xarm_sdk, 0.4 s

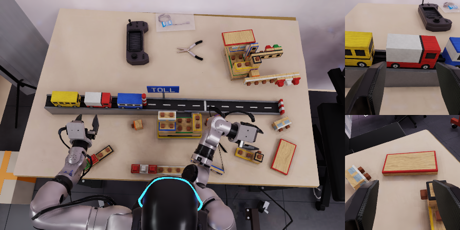R 290 -296 113, -16 -92 -36, -94 24 -22, 55. L 331 308 144, 97 2 -26, 2 -100 0, 51. Camera 49 -6 985, 34 2 -94, 6 -100 0
right.set_servo_cartesian([290.0, -295.8, 113.4, -148.1, -65.3, -134.0])
right.set_gripper_position(568)
left.set_servo_cartesian([330.7, 308.4, 143.9, 179.5, -74.9, 1.8])
left.set_gripper_position(532)

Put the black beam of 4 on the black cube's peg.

right.set_servo_cartesian([274.9, -276.0, 74.7, -168.5, -62.8, -116.9])
right.set_gripper_position(578)
left.set_servo_cartesian([330.6, 308.4, 143.9, 179.6, -75.0, 1.7])
left.set_gripper_position(533)
